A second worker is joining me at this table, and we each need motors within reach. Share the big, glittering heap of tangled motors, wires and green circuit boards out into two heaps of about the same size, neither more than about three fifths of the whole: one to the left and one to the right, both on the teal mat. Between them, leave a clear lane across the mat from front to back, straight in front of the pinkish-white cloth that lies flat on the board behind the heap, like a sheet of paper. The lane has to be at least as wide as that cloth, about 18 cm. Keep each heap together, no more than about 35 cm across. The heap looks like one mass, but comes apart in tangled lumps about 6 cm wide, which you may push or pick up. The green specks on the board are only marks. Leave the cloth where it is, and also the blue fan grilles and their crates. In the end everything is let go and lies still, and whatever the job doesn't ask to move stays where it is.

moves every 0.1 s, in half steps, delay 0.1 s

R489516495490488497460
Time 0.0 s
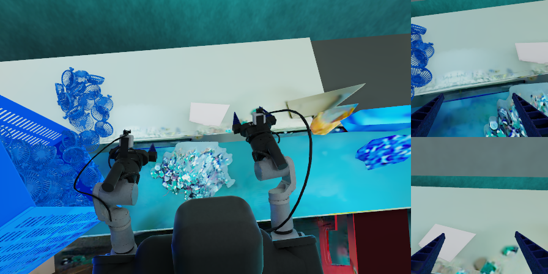C569 R534747376474527593596503527104e564742250 L430749339503559581600502495103e430743233

R477530487480476496460
R475534487479472493460e582470542
R475534487479470493469e575466547
R475538487477470491481
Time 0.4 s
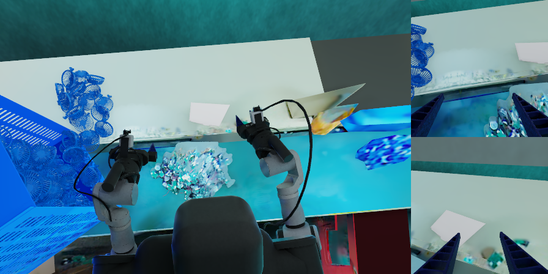C569 R529754373458541581590506544048e574738256 L430749339503559581600502495103e430743233

R475536489479472492493
R473534489479472493500
R473536487477472493500
R471534489477472493500
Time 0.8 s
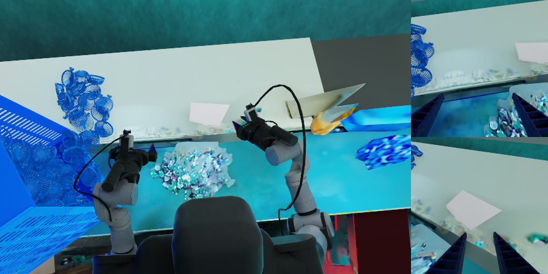C569 R523762370445555562579510561041e580731266 L430749339503559581600502495103e430743233

R469534488477474491500
R463540486476490485500
R455548485476502479500
R461530487485502486500
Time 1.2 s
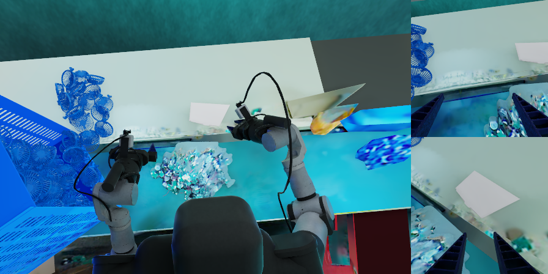C569 R516770367447571547575514565041e577727276 L430749339503559581600502495103e430743233

R461528487486502484500
R455540485478506479500
R453526487485502486500
R461528489486504484500
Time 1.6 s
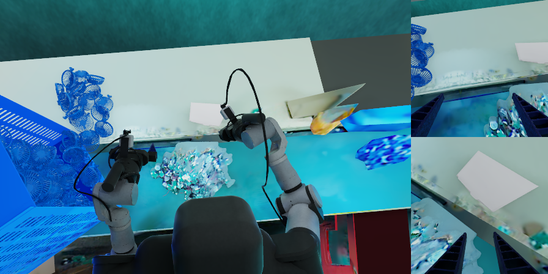C569 R508776365456581540578513561041e568725283 L430749339503559581600502495103e430743233

R457542485478508479500
R457528487484502486500
R471530491485502486500
R475540491484506484500
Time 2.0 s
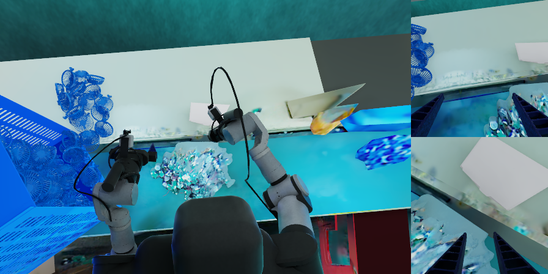C569 R502783362468590531582510557041e558722289 L430749339503559581600502495103e430743233

R471530491487504486500
R489528495495502493500
R494530497e497492506
R498530498e503494506
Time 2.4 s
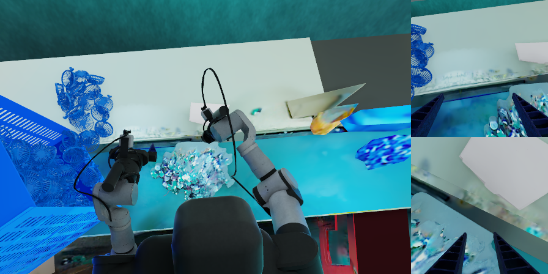C569 R497790361472592526583510555041e551720292 L430749339503559581600502495103e430743233

R504522500
R500518500
R498516500
R498516498
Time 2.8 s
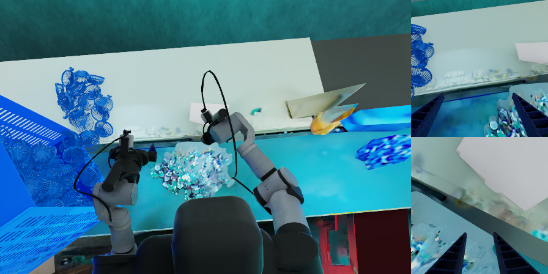C569 R498793361473593526583509554041e551719292 L430749339503559581600502495103e430743233

R498516498
R498516498e501492506
R498512498e503492506
R506502503
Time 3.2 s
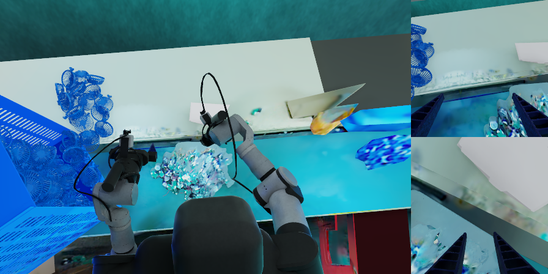C569 R497796361473593526583509555041e551719292 L430749339503559581600502495103e430743233

hold
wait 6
R498518500
R498536498
R490526479500484496500
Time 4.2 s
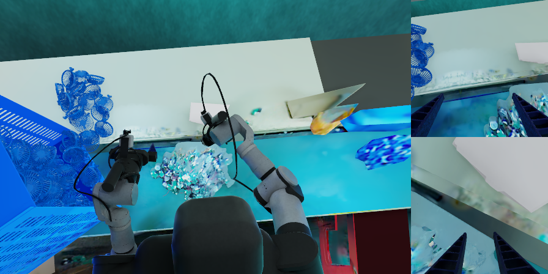C569 R497800360473593526582509556041e551719292 L430749339503559581600502495103e430743233

R484506464505470493500
R466494466509466495500
R457496473510466497500
R446496480512468499500
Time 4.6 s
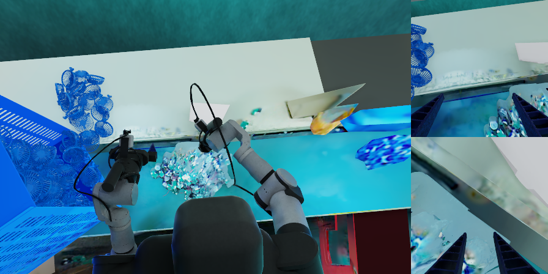C569 R492799355471592525570503572041e551721291 L430749339503559581600502495103e430743233

R438496483512468503500e493496505
R436494482512468503500e491492507
R436494480510468503500
R432494480510470503500
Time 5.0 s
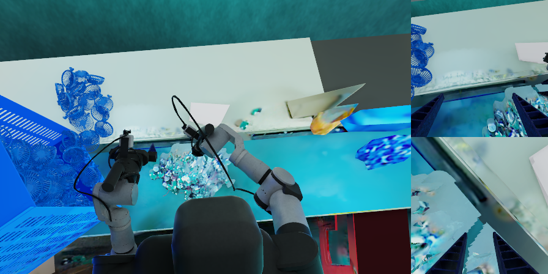C569 R482798353465590526553496585039e549720291 L430749339503559581600502495103e430743233

R426492477509470505500
R430492480511468505500
R432492478511468505500
R432492482512470503500e475484509
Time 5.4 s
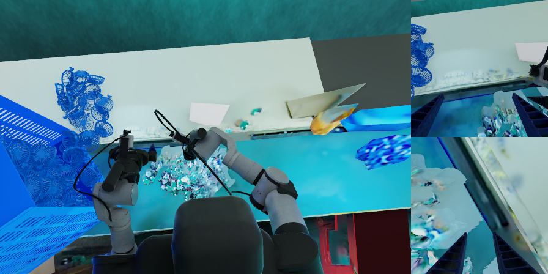C569 R469797350457587525534490594039e545719292 L430749339503559581600502495103e430743233

R430492480510470503500e470480513
R485504492507474493500
R540516505504480484500
R567522516502484480500
